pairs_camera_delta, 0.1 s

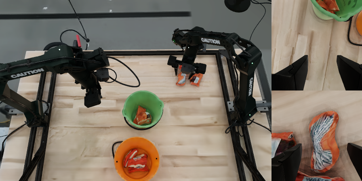R 237 -75 1132, -9 68 72, -95 -27 14, 60. L -140 6 876, 31 45 84, 17 84 -51, 36. Camera 1040, 0 -39 -92

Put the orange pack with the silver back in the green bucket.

R: position x=+0 y=+3 z=+4 rotation rx=+0.0 ry=-0.1 rz=+0.0 grip=-1 | L: position x=+0 y=+0 z=+0 rotation rx=+0.0 ry=-0.1 rz=+0.0 grip=+1
